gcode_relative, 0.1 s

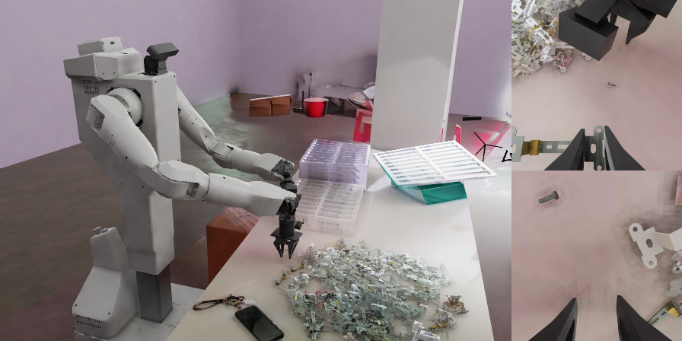R 686 -144 28, 0 -1 -100, 99 -14 0, 31. L 656 23 102, 28 -66 -70, -91 -41 1, 15. Base. Camera 1059 -1595 912, -30 89 -34, 95 32 0

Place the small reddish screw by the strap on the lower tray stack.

T1 G91 G1 X2.9 Y0.1 Z2.5 A0.0 B-0.5 C0.1 S31.2
T2 G91 G1 X-1.6 Y13.1 Z5.5 A-0.4 B-0.3 C-1.3 S0.0
